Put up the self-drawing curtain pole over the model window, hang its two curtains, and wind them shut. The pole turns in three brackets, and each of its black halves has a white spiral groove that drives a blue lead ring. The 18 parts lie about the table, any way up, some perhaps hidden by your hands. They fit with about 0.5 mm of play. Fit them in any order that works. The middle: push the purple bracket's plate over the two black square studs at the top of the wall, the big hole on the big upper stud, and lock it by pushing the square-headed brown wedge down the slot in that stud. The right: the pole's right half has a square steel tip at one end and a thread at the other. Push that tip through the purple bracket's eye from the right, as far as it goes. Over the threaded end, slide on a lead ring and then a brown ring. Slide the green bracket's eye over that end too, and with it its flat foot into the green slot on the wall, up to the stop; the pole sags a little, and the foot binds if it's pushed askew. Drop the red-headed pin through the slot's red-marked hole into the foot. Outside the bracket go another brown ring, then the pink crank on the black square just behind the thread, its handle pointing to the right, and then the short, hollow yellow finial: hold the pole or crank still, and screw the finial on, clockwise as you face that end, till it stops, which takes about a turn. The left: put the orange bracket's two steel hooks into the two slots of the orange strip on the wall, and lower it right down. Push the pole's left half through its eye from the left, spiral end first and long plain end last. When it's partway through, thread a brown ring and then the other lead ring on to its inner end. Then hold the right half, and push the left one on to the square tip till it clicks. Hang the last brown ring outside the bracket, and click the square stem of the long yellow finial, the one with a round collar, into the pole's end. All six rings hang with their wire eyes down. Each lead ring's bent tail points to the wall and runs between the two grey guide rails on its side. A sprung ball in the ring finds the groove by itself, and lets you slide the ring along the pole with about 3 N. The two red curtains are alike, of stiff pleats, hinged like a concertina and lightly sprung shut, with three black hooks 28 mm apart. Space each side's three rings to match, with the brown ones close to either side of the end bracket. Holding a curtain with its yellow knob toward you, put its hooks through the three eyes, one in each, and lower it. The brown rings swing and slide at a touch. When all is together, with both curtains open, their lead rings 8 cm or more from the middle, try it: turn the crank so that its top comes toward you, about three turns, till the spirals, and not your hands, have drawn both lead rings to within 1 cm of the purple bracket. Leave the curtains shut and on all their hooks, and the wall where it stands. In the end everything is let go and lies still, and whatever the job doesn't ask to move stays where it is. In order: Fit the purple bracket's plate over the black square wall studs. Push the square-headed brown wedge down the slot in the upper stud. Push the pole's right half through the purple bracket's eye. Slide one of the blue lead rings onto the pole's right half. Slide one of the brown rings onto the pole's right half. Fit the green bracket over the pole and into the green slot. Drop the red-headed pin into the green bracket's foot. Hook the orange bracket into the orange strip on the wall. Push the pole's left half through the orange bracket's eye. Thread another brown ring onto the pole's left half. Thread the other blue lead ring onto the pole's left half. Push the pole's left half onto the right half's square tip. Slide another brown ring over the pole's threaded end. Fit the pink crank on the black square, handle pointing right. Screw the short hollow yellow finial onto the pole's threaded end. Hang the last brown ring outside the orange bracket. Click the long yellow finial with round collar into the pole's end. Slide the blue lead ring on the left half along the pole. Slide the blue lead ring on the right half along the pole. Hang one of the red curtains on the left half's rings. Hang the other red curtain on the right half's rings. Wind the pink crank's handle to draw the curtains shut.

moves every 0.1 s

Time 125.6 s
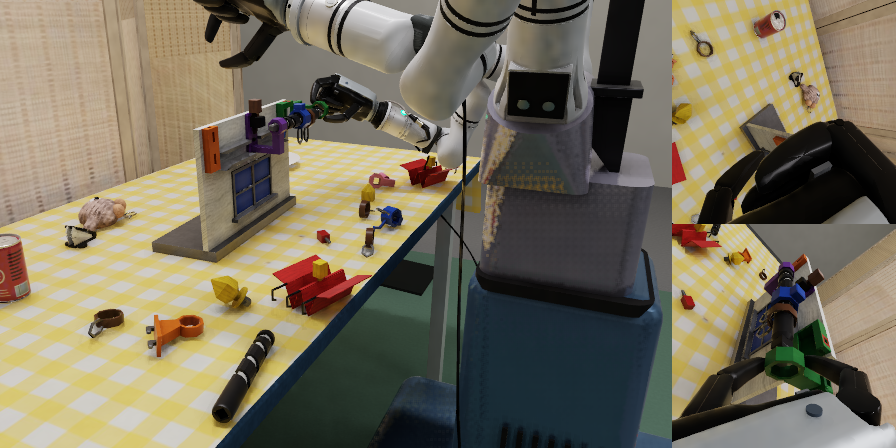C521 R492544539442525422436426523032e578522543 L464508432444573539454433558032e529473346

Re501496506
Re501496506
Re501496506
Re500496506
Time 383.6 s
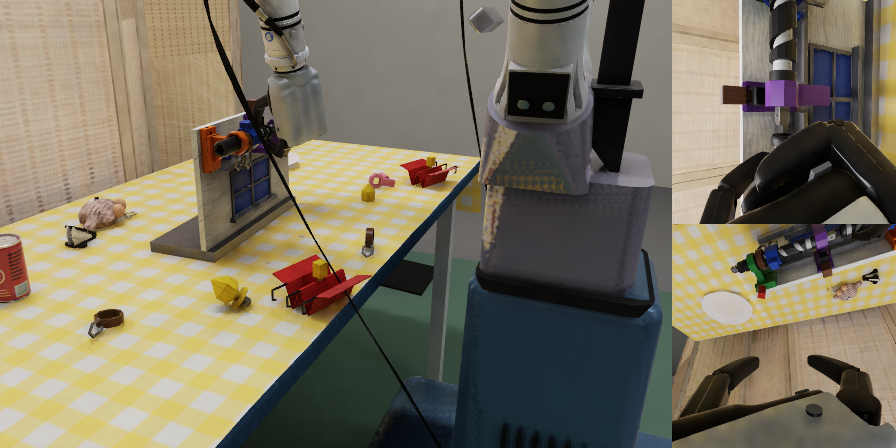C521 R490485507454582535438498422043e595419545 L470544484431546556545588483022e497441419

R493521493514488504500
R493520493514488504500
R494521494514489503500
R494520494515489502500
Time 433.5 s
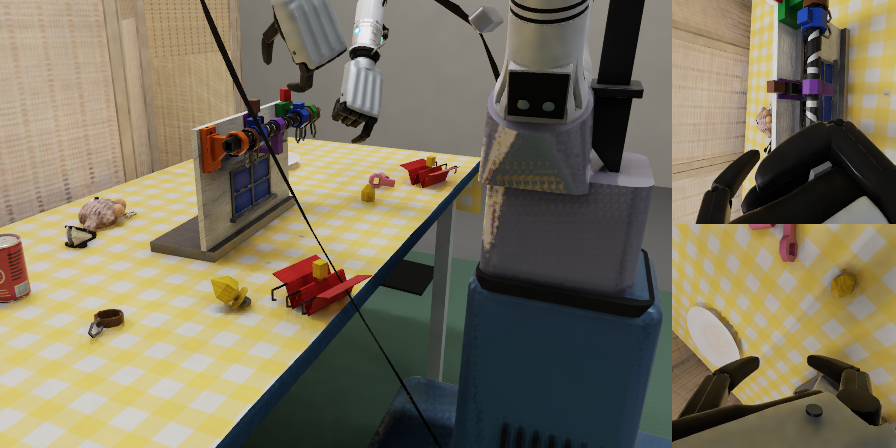C521 R508557546476586546515550415043e560453558 L479519476445566551566572477040e497439412

R509513510495517493500e499509502
R510513509495518493500
R509513509495518494500
R508513509496517494500
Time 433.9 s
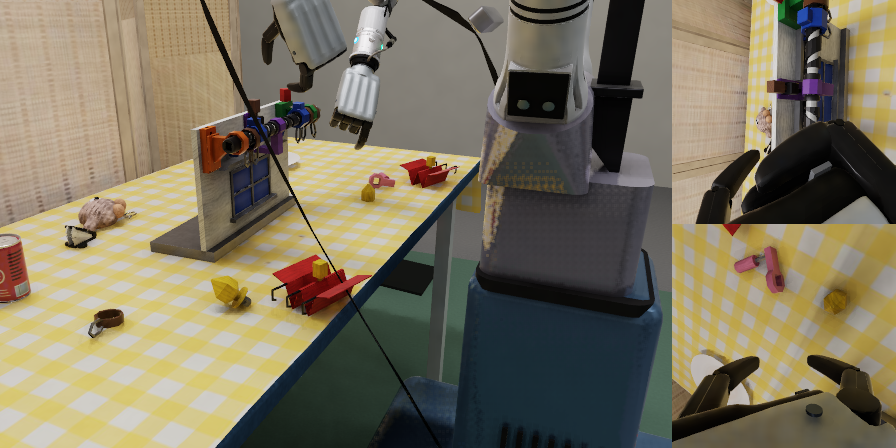C521 R511561550496590543496543410043e560457560 L479519476445566551566572477040e497439412

R508512509496517494500
R507512509495517494500
R507512509495518494500
R507511508495517494500
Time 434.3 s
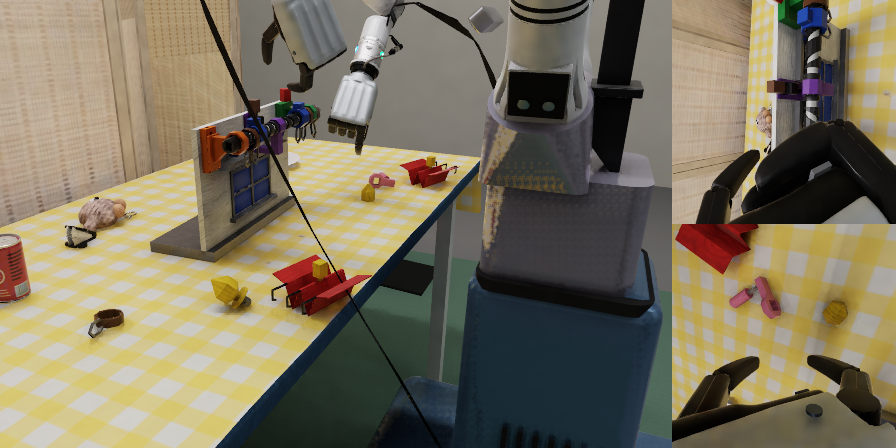C521 R513565553514592535475538411043e561461562 L479519476445566551566572477040e497439412

R506511509495517494500
R505511508495518494500
R506511507495517494500
R505510508495517494500
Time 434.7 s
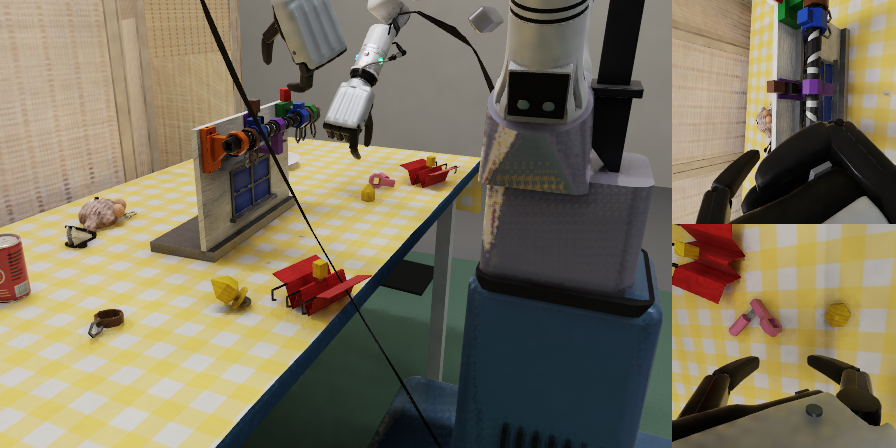C521 R515569557530593523455535417043e563466563 L479519476445566551566572477040e497439412

R505510509495518494500
R504510508495517495500
R504511509496517495500
R504510508496518494500
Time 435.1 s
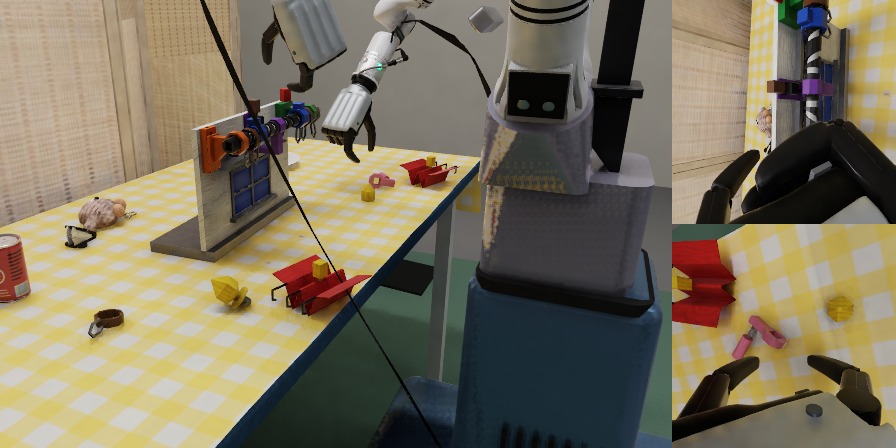C521 R516572560541591506437533429043e564470564 L479519476445566551566572477040e497439412

R504510508495518494500
R504510509495517494500
R505511509495517494500
R504510508495517495500
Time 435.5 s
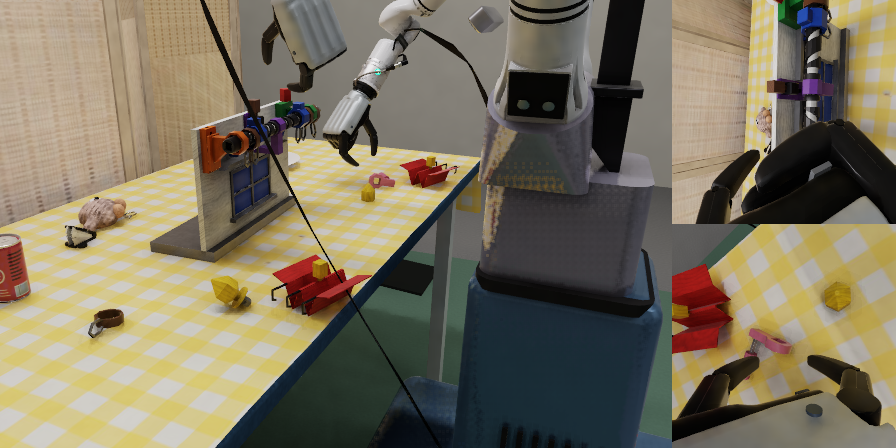C521 R516575564548587487423534446043e565474565 L479519476445566551566572477040e497439412

R504510508495517495500
R504509508496515495500
R504509507496513496500
R504508505497511496500
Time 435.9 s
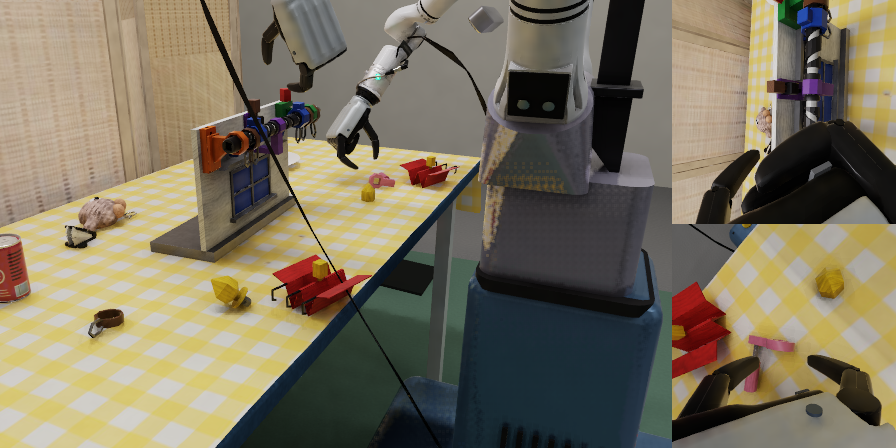C521 R517578567548583471415536461043e566478565 L479519476445566551566572477040e497439412

R504507504497510496500
R503507505497510497500
R504507506497510497500
R504506503498507497500
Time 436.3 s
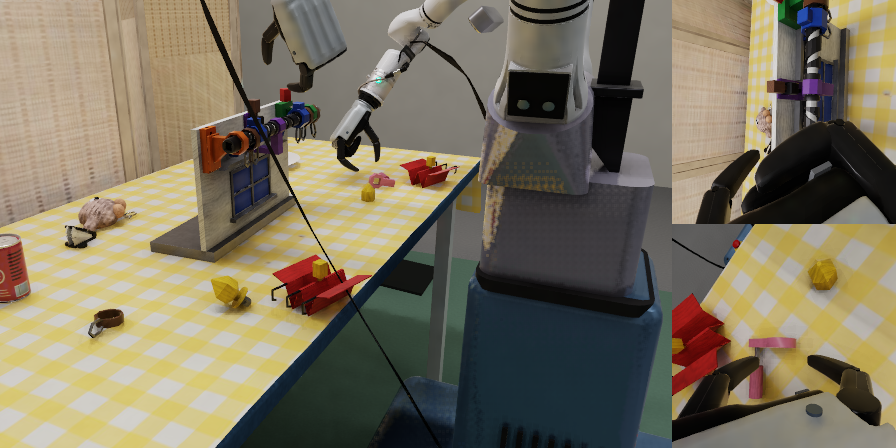C521 R517579569547579461412538472043e567480565 L479519476445566551566572477040e497439412

R503504501499503498500
R502503499
R502502498
R503502498
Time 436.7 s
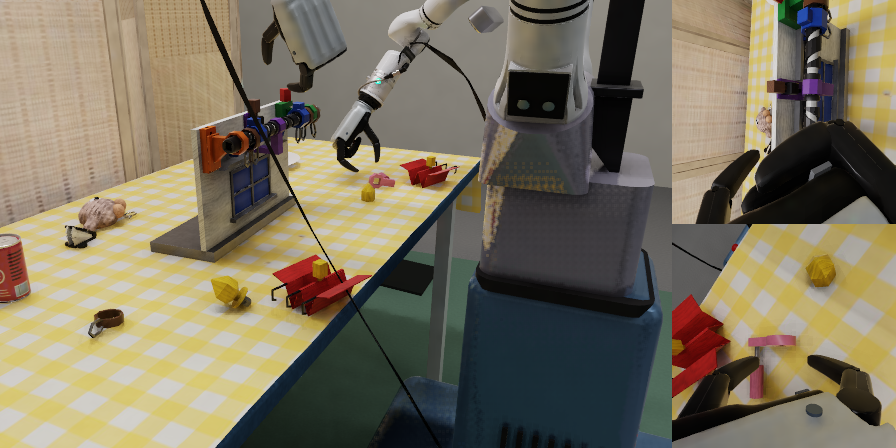C521 R517580570547579460412539474043e567481565 L479519476445567551566572477040e497439412

R503502498
R503502498
R503502498
R503502498
R502502499
R502501499
R503501498
R503501499
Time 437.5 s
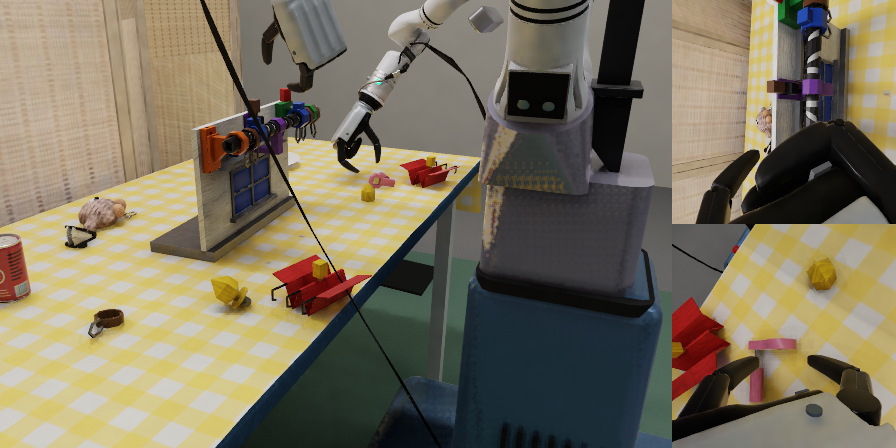C521 R518580569547578459412539474043e567481565 L479519476445567551566572477040e497439412

R501501501
R501501500
R503502498
R503502498
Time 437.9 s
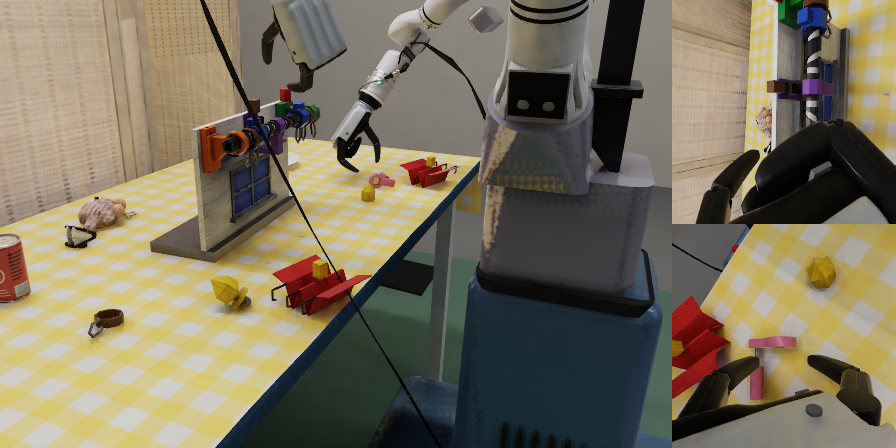C521 R517580569547579460412539474043e567481565 L479519476445567551566572477040e497439412

R502502499
R502502499
R502502498
R503502498
R507508494
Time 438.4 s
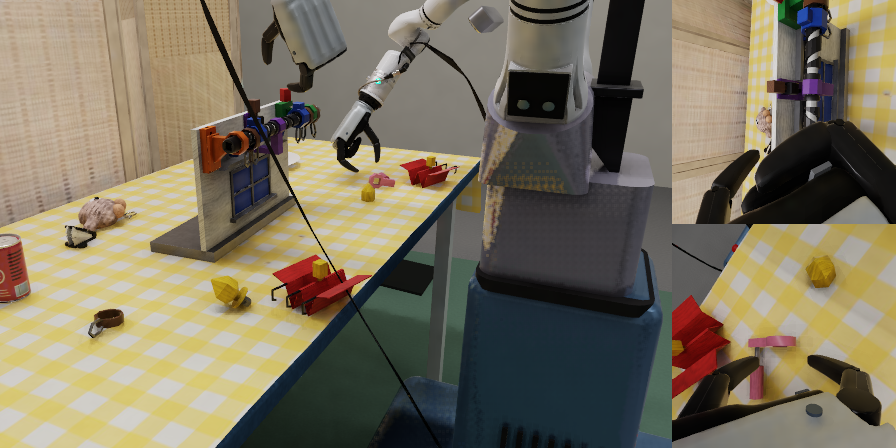C521 R518580569547579460412539474043e567481565 L479519476445567551566572477040e497439412

R511515491
R513517490
R512516491
R509512492
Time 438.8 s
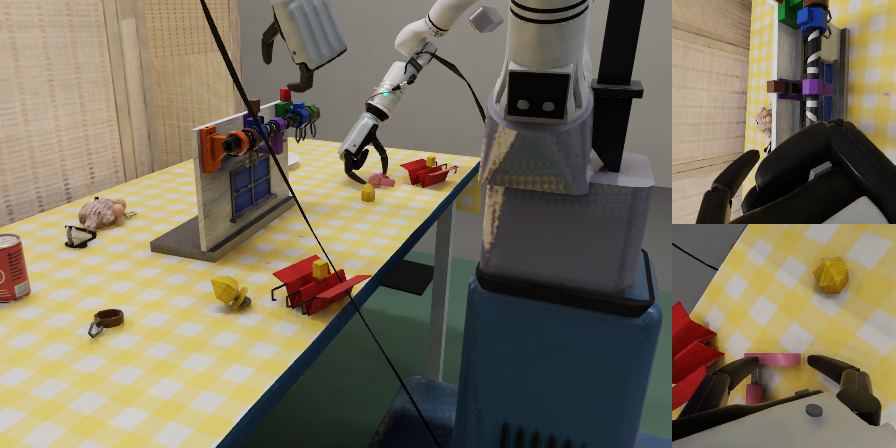C521 R522586566547579460412539474043e569482566 L479519476445567551566572477040e497439412

R507510494
R504507495499499500489
R504505496499499500489
R503503497500500500460
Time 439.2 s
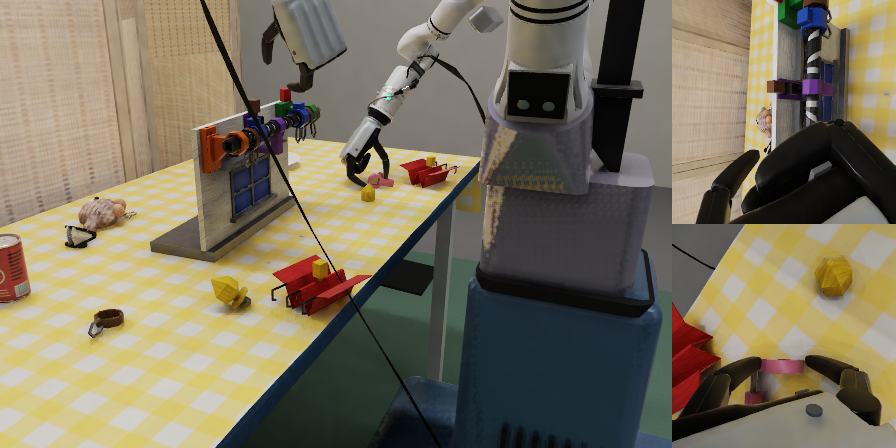C521 R523588565547579460412538473037e570483566 L479519476445567551566572477040e497439412

R503503498500500499464
R503503498500500499470
R503504498500499499470
R503504498500499499470
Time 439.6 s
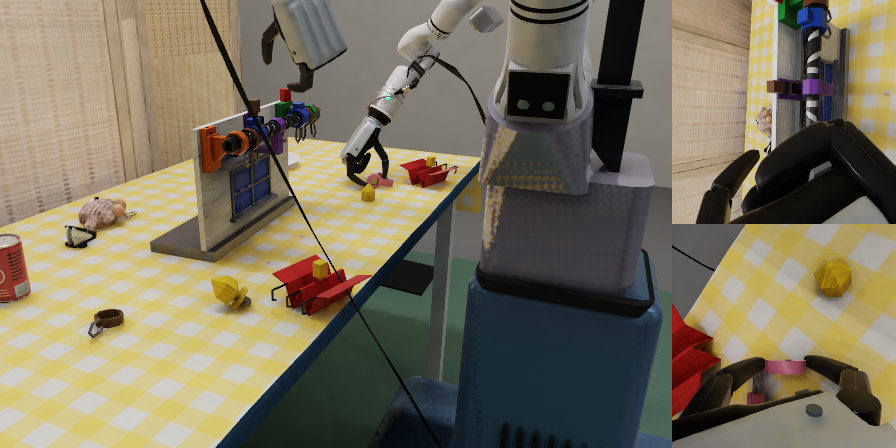C521 R523588565546579459412539474034e570482566 L479519476445567551566572477040e497439412

R503500498
R503497498
R503489499
R502481500500500500473
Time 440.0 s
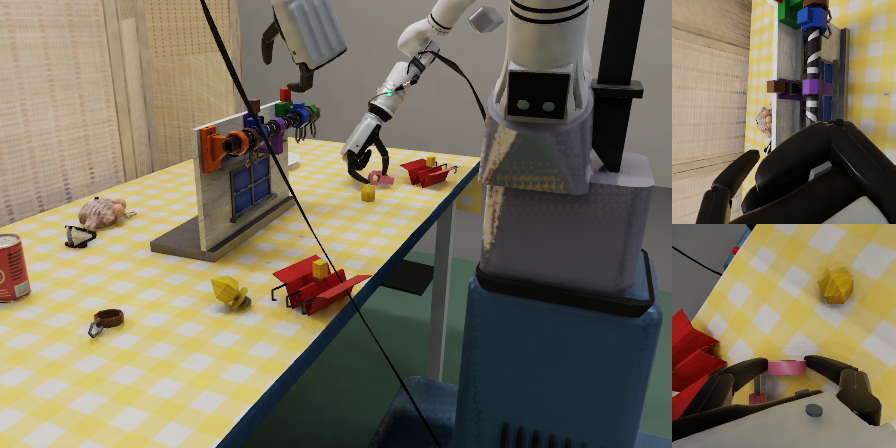C521 R523584564547578459412539473031e570479567 L479519476445567551566572477040e497439412

R501477501500500500473
R501477500500500500473
R501487500
R502497500
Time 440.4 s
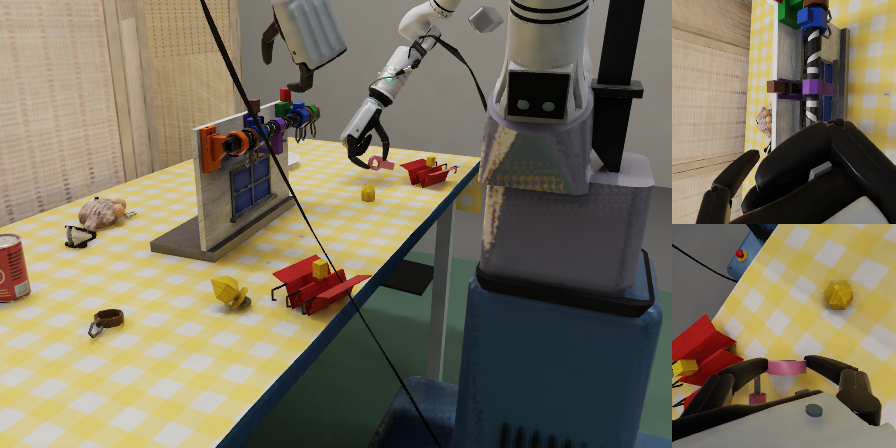C521 R523577565547579460412539474031e571471568 L479519476445567551566572477040e497439412

R502501499
hold
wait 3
R491495491501507503490
R481489482502514506490
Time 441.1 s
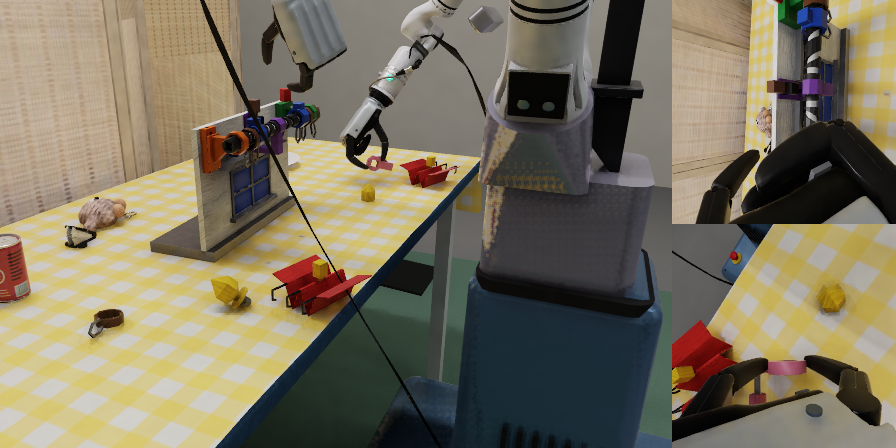C521 R521576562542581458409536479031e573468568 L479519476445567551566572477040e497439412

R474482478502518505490
R473479479501519502490
R472473479501518500490
R472469479501518498490
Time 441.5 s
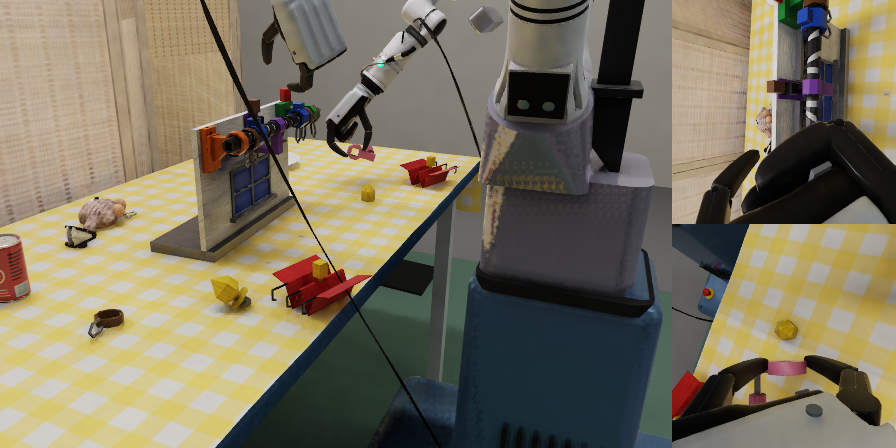C521 R509567553528582450406535505031e577458568 L479519476445567551566572477040e497439412

R472464480500518497490
R473462480498518496490
R474460483498517495490
R476458484497516494490
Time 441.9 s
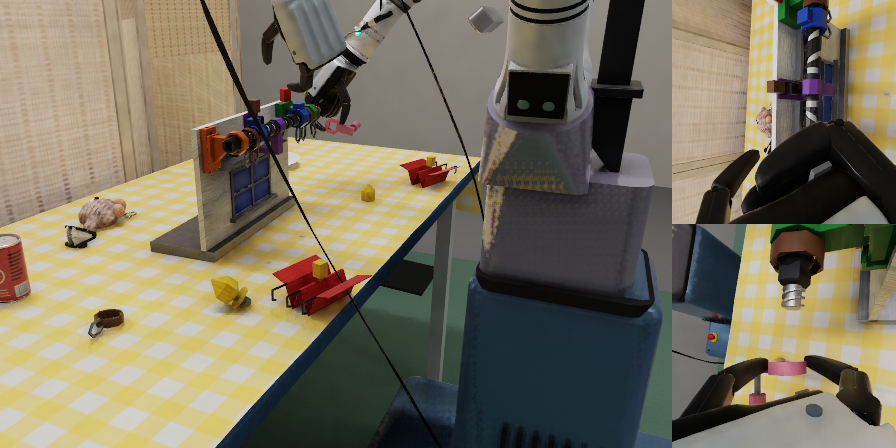C521 R498551545519579442413541527031e571447562 L479519476445567551566572477040e497439412

R482469485498511495490
R485480484498507497490e492491489
R494493491499503498490e498500499
R498497495
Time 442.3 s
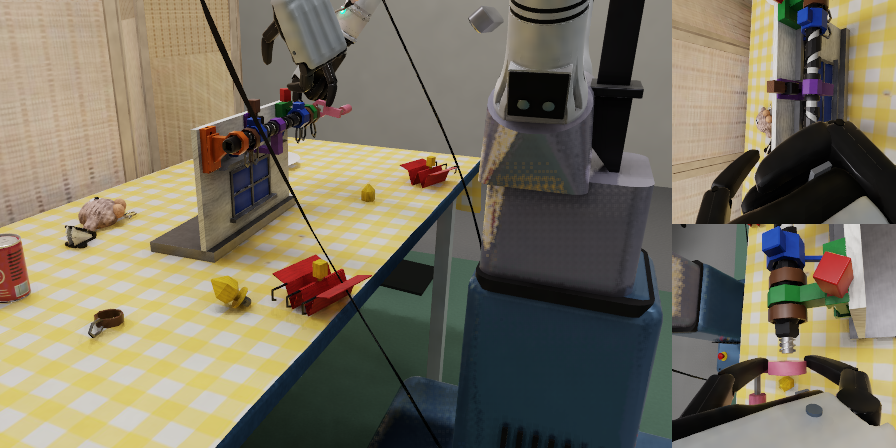C521 R493543540517577438417545533031e566440556 L479519476445567551566572477040e497439412

R502501499
hold
hold
hold
R500501499
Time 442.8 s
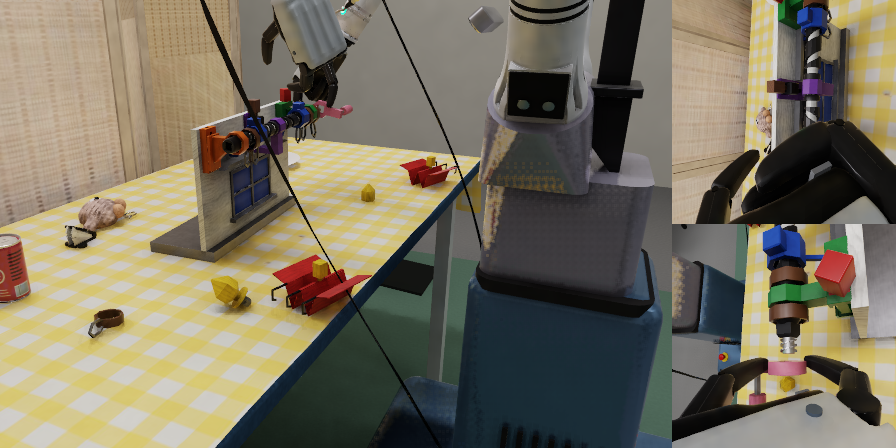C521 R493543540517577438417545534031e566440556 L479519476445567551566572477040e497439412

R499502498
R499501497
R499500497
R499501498
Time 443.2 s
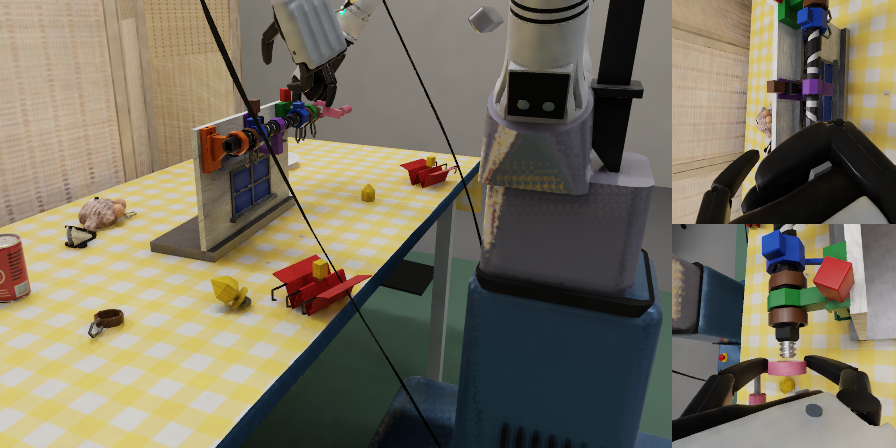C521 R492543539517577438417545534031e566440556 L479519476445567551566572477040e497439412

R498502498
R499503498
R500502498
R502501497
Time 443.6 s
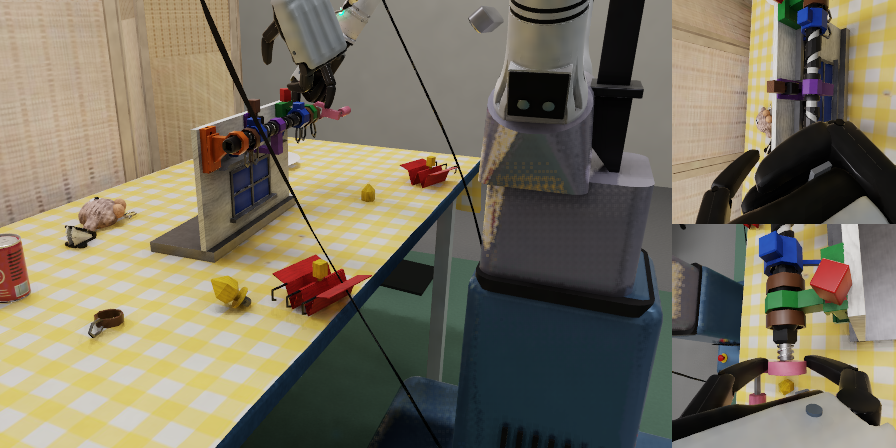C521 R492544539516577438417545534031e565440556 L479519476445567551566572477040e497439412

R501500496
R500499498
R498498498
R498499497
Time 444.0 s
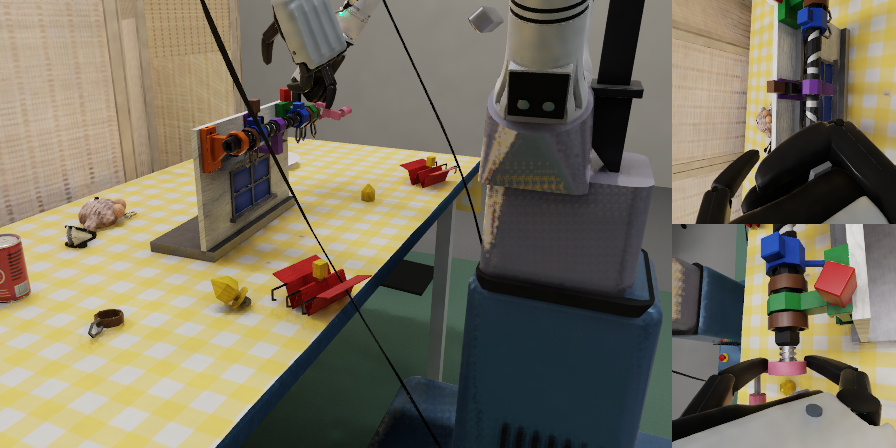C521 R492544538517577438417545534031e565440555 L479519476445567551566572477040e497439412

R498500496
R498500496
R499501496
R499500496
R499500496
R499500496
R499500496
R499500496
R499500496
R499500497
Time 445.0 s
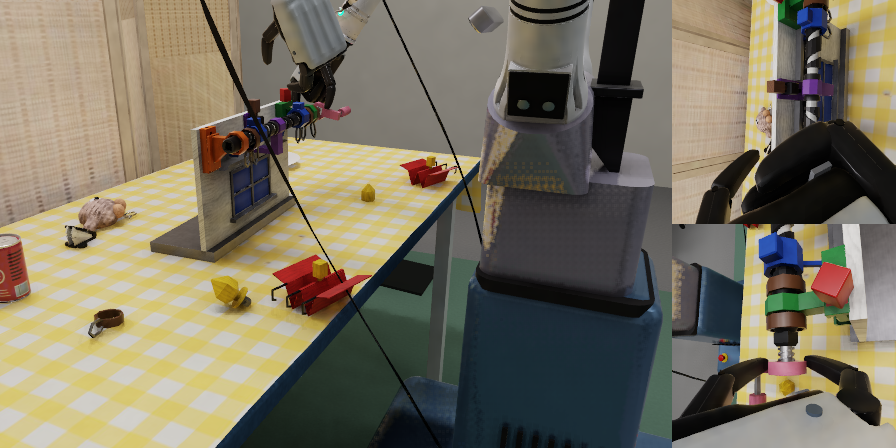C521 R492544538517577439417545534031e564440555 L479519476445567551566572477040e497439412

R499500497
R499500497
R499500497
R499499497
R499499496498499497490
R498499495497499494490
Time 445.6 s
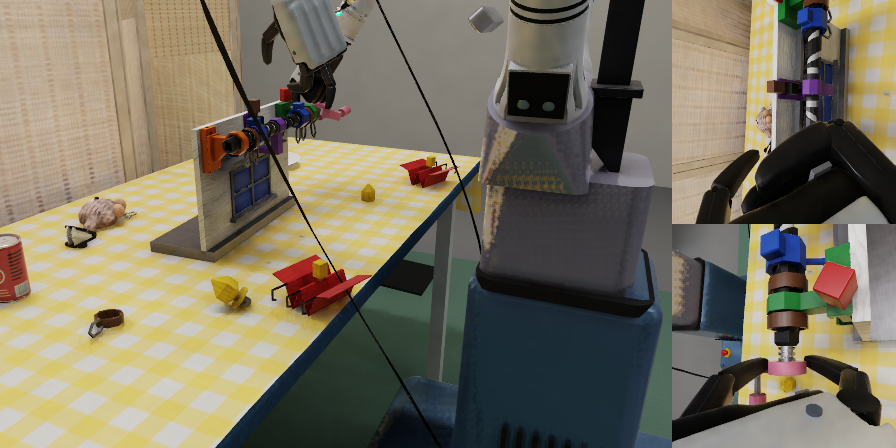C521 R492544538521577439418548532031e564441555 L479519476445567551566572477040e497439412

R497499494495502493490
R497499493495502493490
R497499492495502493490
R497499491495501494490
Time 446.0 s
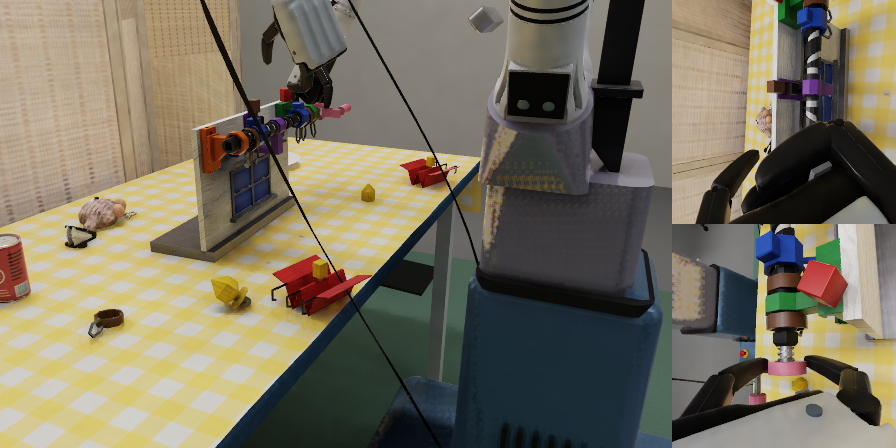C521 R492544538528572437424557531031e561444555 L479519476445567551566572477040e497439412

R497499490498501503490
R497499490501501512490
R497499490504497516490
R499500491505496514490
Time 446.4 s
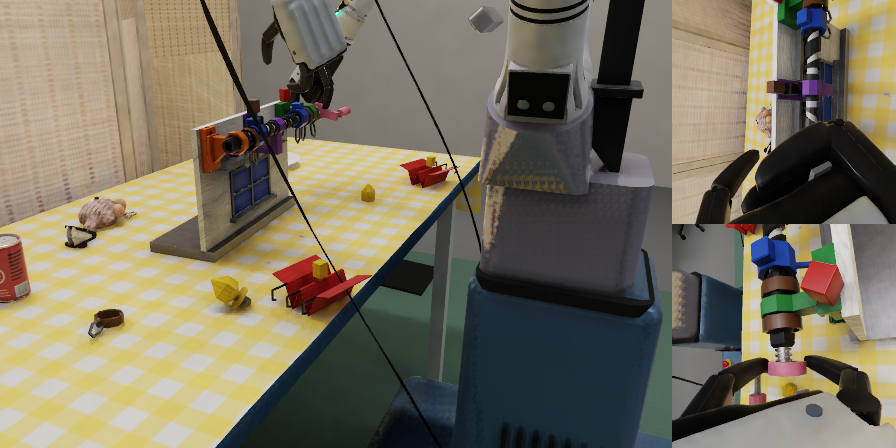C521 R491544538514577438419545538031e563440554 L479519476445567551566572477040e497439412

R500499490503493509490
R500499489504493510490
R499499489503497514490
R499499488501496504490
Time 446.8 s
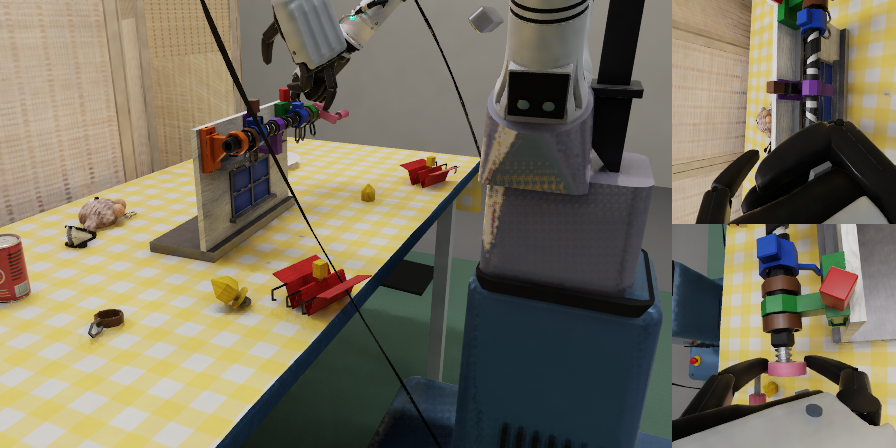C521 R491544538505583444413531538031e567443558 L479519476445567551566572477040e497439412

R499499487496497493490
R499499487493499490490
R498499487492499490490
R498499487493500494490
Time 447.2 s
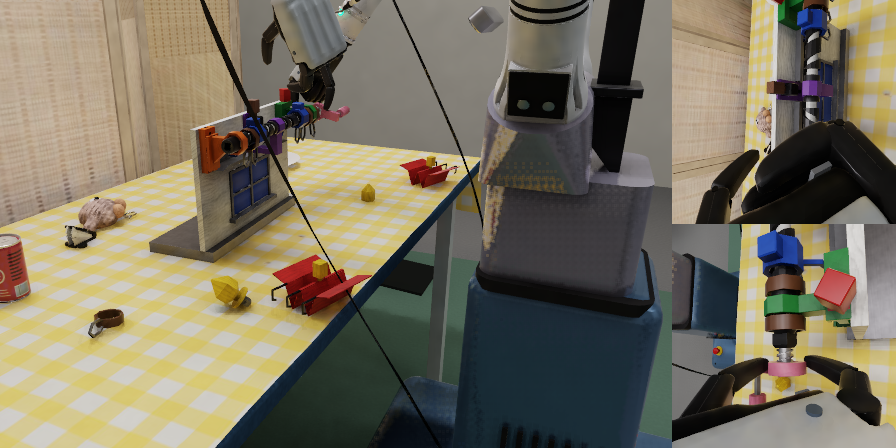C521 R491544538517580442417543534031e561437550 L479519476445567551566572477040e497439412

R497499488494502499490
R497499489496501501490
R497499489497498501490e501503503
R497499489497498501490e501504504
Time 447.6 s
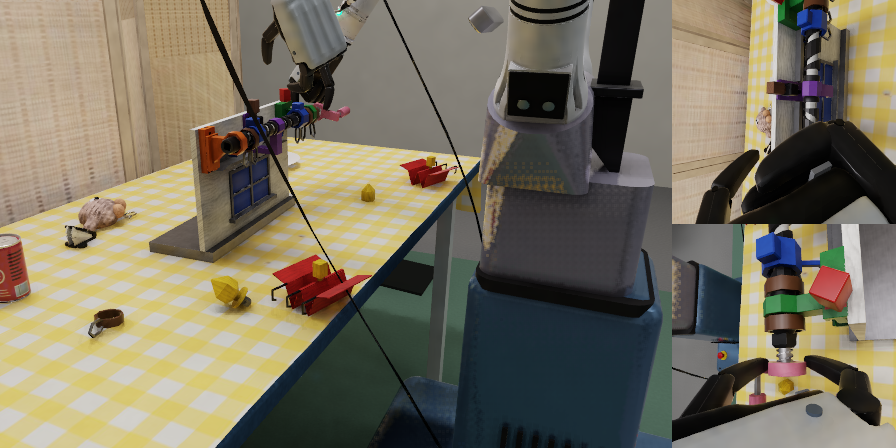C521 R491544538517578440418545535031e561437550 L479519476445567551566572477040e497439412

R497499489497500501490
R497499489
R498499489498498501490
R498499489498498501490
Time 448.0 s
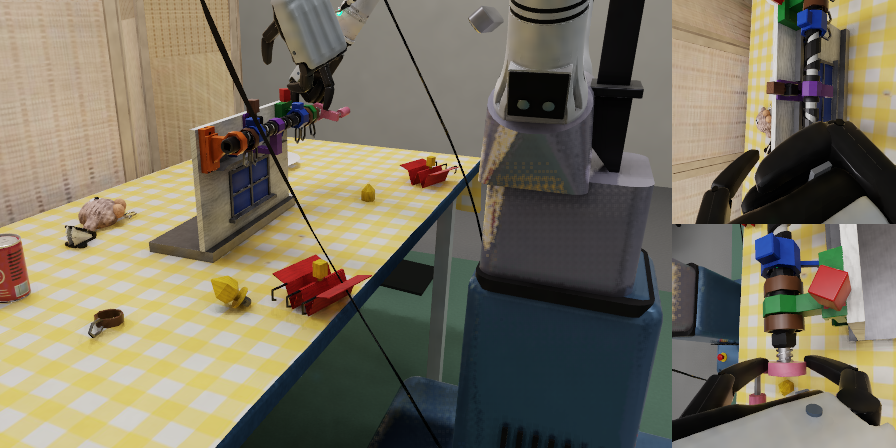C521 R491544538516578440418544536031e561437550 L479519476445567551566572477040e497439412

R497499489497498501490
R497499489497499501490
R497499489497499501490
R498499489
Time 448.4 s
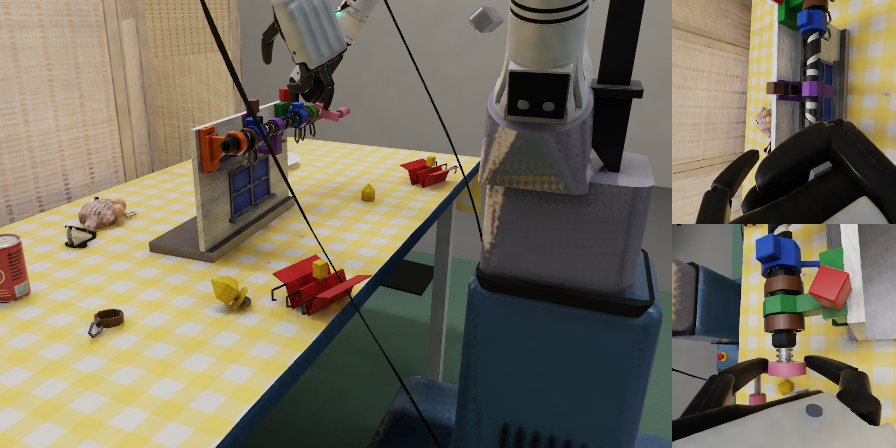C521 R491544537517578440418544535031e561437550 L479519476445567551566572477040e497439412

R498499489
R498499489
R497500491496500495490
R498499489495499494490
